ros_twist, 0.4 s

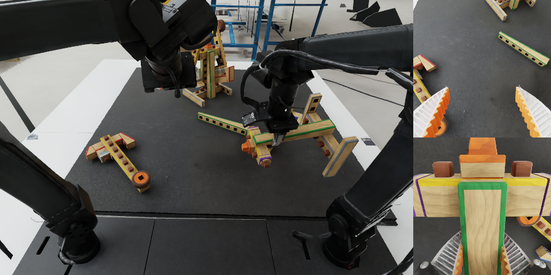R 263 -174 160, 14 -8 -99, 98 17 13, 31. L 269 95 315, 73 5 -68, 13 -99 7, 63. Camera -218 11 557, 77 0 -64, 1 -100 1

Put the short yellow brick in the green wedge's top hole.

right_twist: {linear: {x: -0.004, y: -0.007, z: -0.065}, angular: {x: -0.08, y: 0.03, z: 0.03}}
right_gripper: {position: 0.019}
left_twist: {linear: {x: 0.002, y: 0.001, z: 0.002}, angular: {x: -0.01, y: 0.00, z: 0.00}}
left_gripper: {position: 0.063}
